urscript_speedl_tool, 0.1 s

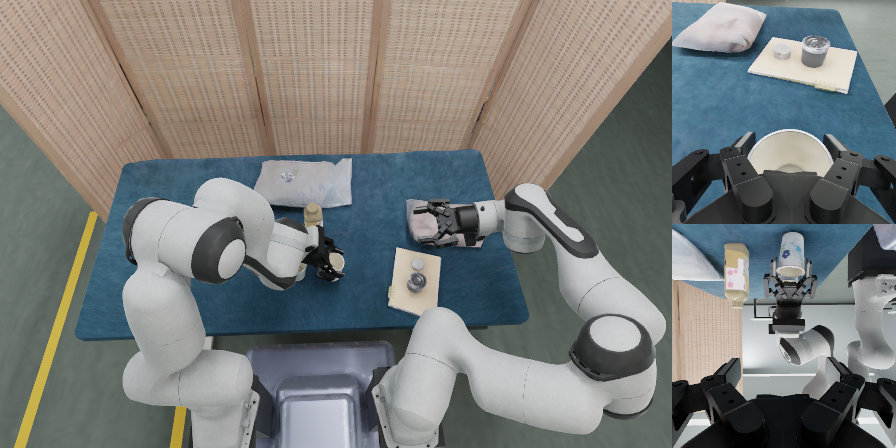R 240 960 576, -98 18 -4, 4 0 -100, 85. L 27 1149 547, 76 66 1, 4 -3 -100, 68. Camera 1225, 1 86 52, 100 -1 0

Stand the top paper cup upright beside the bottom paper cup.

speedl(in_tool([0.000, 0.000, 0.000, 0.00, 0.00, 0.00]), a=5) # right
rq_move(0) # right
speedl(in_tool([0.000, 0.000, 0.000, 0.02, -0.01, -0.04]), a=5) # left
rq_move(49) # left
